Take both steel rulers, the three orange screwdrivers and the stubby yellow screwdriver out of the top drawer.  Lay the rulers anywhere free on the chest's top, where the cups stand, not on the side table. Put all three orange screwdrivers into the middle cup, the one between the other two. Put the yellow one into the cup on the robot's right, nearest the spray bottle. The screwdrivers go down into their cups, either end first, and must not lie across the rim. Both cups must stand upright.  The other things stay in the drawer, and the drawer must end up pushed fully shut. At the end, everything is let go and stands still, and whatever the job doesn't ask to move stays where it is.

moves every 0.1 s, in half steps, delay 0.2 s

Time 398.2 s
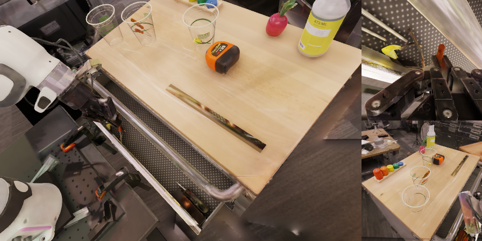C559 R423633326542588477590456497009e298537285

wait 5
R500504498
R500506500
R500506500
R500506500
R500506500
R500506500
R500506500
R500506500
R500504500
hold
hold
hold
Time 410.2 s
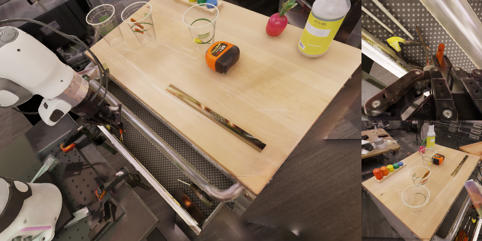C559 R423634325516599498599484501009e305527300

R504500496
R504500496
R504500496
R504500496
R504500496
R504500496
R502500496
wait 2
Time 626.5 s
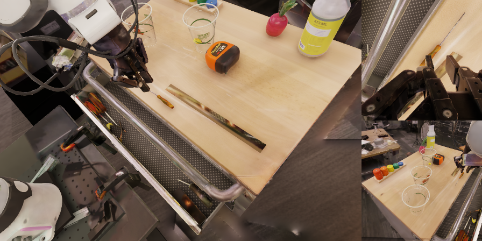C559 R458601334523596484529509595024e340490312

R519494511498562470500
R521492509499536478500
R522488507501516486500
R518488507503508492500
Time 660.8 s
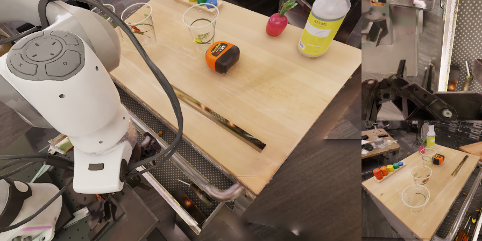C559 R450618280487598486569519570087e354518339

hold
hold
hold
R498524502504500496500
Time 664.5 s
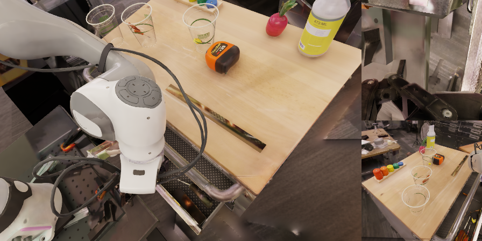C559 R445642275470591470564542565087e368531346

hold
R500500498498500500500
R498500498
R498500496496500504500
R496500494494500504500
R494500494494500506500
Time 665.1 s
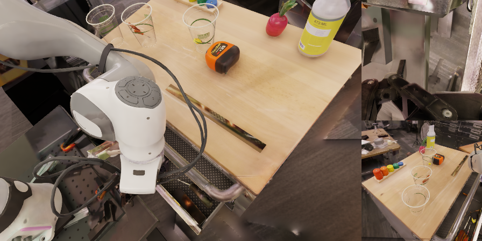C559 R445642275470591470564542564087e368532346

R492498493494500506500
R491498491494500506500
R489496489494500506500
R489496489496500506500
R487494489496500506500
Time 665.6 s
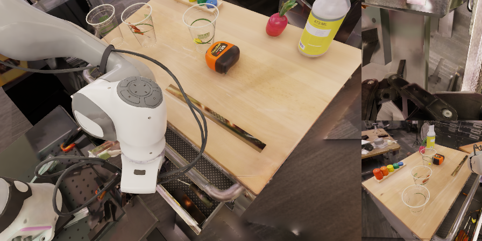C559 R445643275470590469564543564087e368532346

R487494491496500506500
R487494491496500506500
R487494491496500506500
R489494491496500506500
R489494491496500506500
R490494493
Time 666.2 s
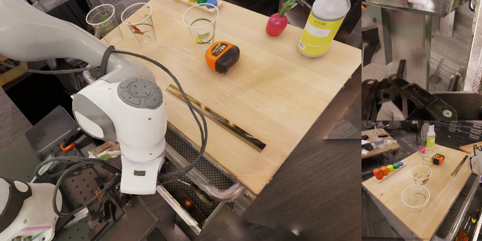C559 R445643274470590469564543564087e368533346

R490494495
R490496495
R490496495
R490496495
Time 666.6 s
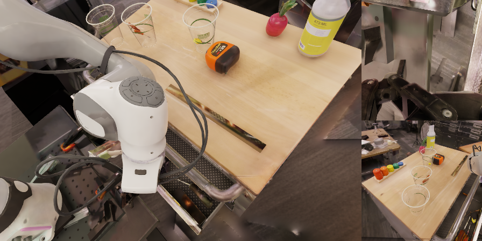C559 R445643274469589468563545564087e368533346

R490496495
R490496495
R490496495
R490496495
R490496495
R490494495
R490492495502502504500
R490490495502502506500
R490488493504502506500
R490486493505500508500
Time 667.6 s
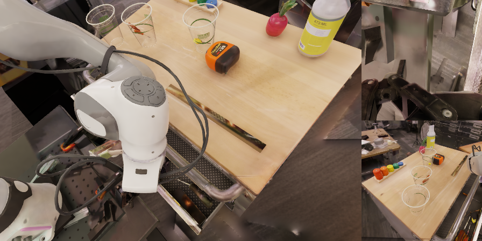C559 R445643274468589468563545563087e369533346

R490486493505500508500
R490484493505498508500
R490486493507498508500
R490486493507498508500
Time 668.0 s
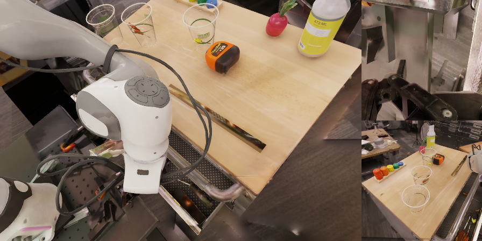C559 R445642274467589468563546563087e370532346

R490486493508498507500
R490484493508496507500
R488484493508496507500
R488484493508496507500
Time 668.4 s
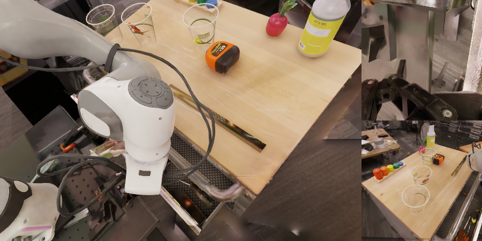C559 R445641274465588469562547563087e372532346

R488482493508496507500
R488482493508498507500
R488484493508498507500
R488484493506498506500
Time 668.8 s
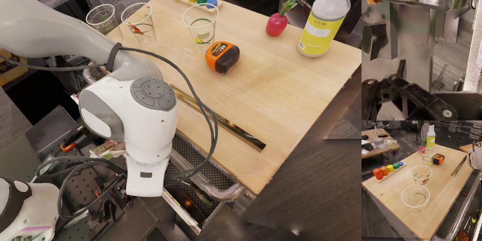C559 R445641274463588471561547564087e373532346

R488486493506496506500
R488488493504496504500
R488488493504496504500
R488488493504496504500
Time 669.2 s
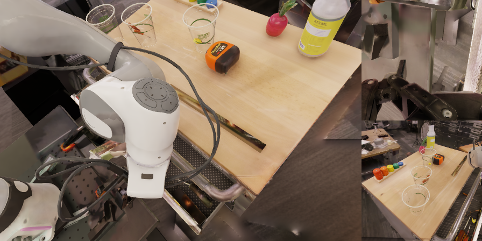C559 R445640274462588472561546564087e374531346

R488488493504496504500
R488488493504496504500
R488488493504496504500
R488488493504496504500
R488488493504496504500
R488488493504496504500
R488488493504496504500
R488488493504496504500
R488488493506496502500
R488488493510496501500
R488486493510496501500
R488486493510498501500
R488486493508498501500
R488486493508498501500
R488488493508498501500
R488488493506496502500
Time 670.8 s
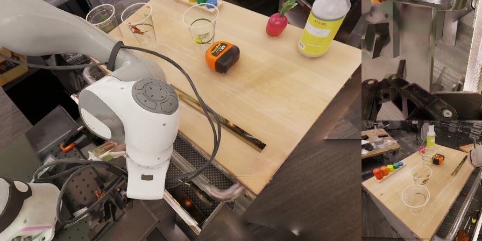C559 R445640274462589473561546565087e375530346

R488490493506496502500
R488490495506496502500
R488490495506496502500
R488490495
R486492495
R486494495
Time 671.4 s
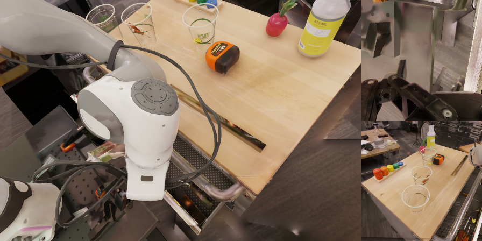C559 R445639274462589474560545566087e375530346

R486494495
R486494495
R488496495
R488496495
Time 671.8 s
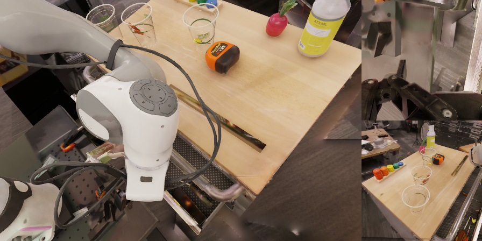C559 R445638274462589474560544566087e375529346

R488496495
R488496495
R486498497
R484498497
R482500499
R480500501
R478500503
R476502506
R474502508
R472502508
R473502510
R471502510
R471502510
R471502510
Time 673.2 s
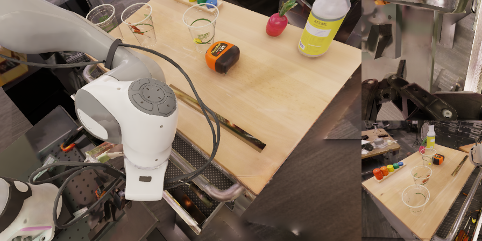C559 R444638274462589475560544567087e375529346

R471502510
R471502510
R469502512
R467502514
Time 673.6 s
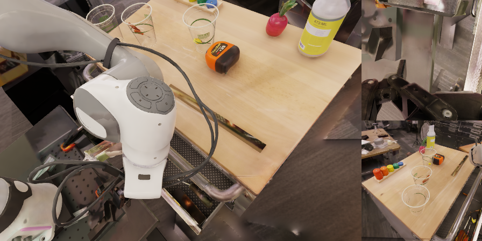C559 R444638275462589475559544567087e373528346

R465502514
R465502516
R465502516
R465502516
R463502516
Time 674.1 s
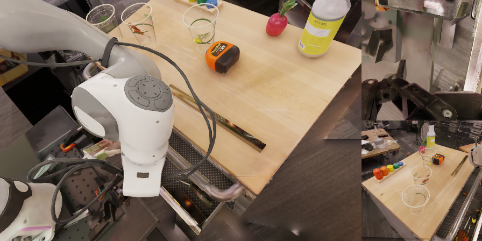C559 R443638276462589474559544567087e372528345

R463502516
R463502518
R461502521
R459502521
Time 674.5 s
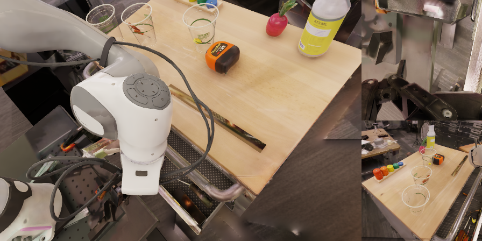C559 R443638276463589474559545567087e371528345

R459502523
R459502521
R461502521
R461502519
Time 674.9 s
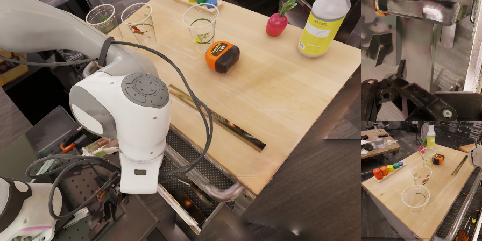C559 R442638276463589473560545567087e370528345

R461502519
R463502518
R463502518
R463502518
R463502518
R463502518
R463502518
R463502518
R463502518
R463502518
R463502518
R463504518
R463504516
R465506516
R465506516
R465508514502502502500
R465508514
R467508514
R467510514
R467510512
R469512512
R469512512
R469512512
R469512512
R469512512
R469512512
R469512512
R469512512
R469512512
R469512512
R469512512
R469512512
R469512512
R469512512
R469512512
R469512512
R471510510
R472510508
R474510508
R474510506
R476508506500500502500
R478508503
R480508503
R480508501
R482506501
R484506499
R484506499
R486508497
R486508497
R486510497
R486510497498500502500
R486512497
R486512497
R486512497
R486512497
R486512497
R486512497
R486512497
R486512497
R486512497
R486512497
R486512497
R486512497
R486512497
R486512497
R486512497
R486512497
R488512497
R490512499
R490512499498500500500
R492510499
R494510500
R496510500500500498500
R496510502
R498510502
R500510504
R500510504502502496500
R500512504502502494500
R502512506501502492500
R502512506501502492500
R502512506501502492500
R502512506502500494500
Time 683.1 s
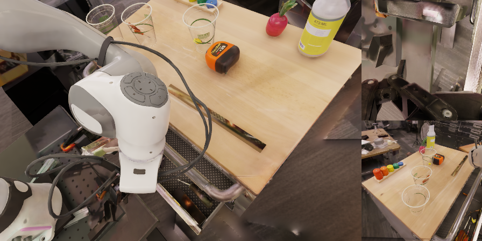C559 R442638277463589474560544567087e370528345

R502512506502500494500
R502510506500500494500
R502510506
R502508506
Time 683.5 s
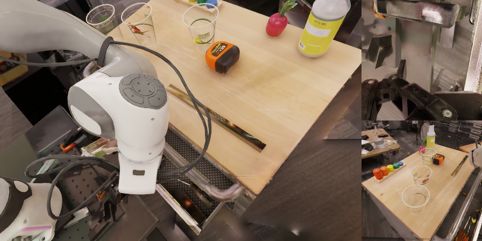C559 R442639277463589474561544566087e370528345

R502508506
R502508506
R502508506
R502506506
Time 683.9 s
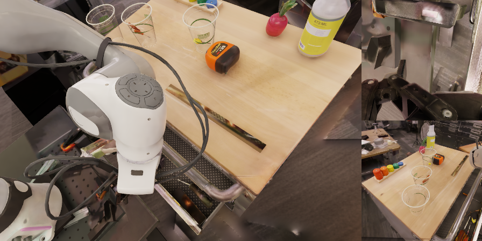C559 R442639276465590474561543567087e369528345

R502506506
R502506506
R502506506
R502506506
R500506504
R500506504498500500500
R498506502
R498506502
R496504500
R496504500
R494504498498500502500
R494504498
R492504497
R492504497
R490504495
R490504495
R490504495
R490504495
R490504495
R490504495
R490504495
R490504495
R490504495
R490504495
R490504495
R490504495
R490504495
R490504495
R490504495
R492504497
R492504497
R492502497
R494502498
R494500498
R496500500
R496498500
R496498500
R498496502
R498496502
R498496504
R500494504
R500494504
R500494504
R500494504
R500494504
R500494504
R500494504
R500494504
R500494504
R500494504
R500494504
R500494504
R500494504
R502494506
R502496506500500500500
R505496508
R507496508
R507498508
R507502508502500498500
R507504508
R508506507
R508508505
R508510505
R508514505502500496500
R508516505
R508516505
R508514505
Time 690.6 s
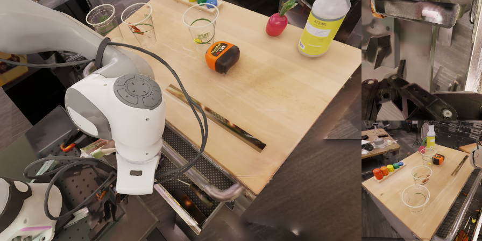C559 R442639276466590474562542566087e368528345

R508514505
R508514505
R508514505
R508514505
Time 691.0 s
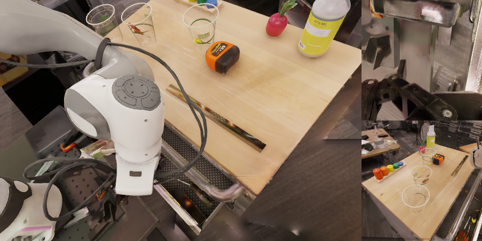C559 R442639276466591474562542566087e368528345

R508514505
R508514505
R508514505
R508514505
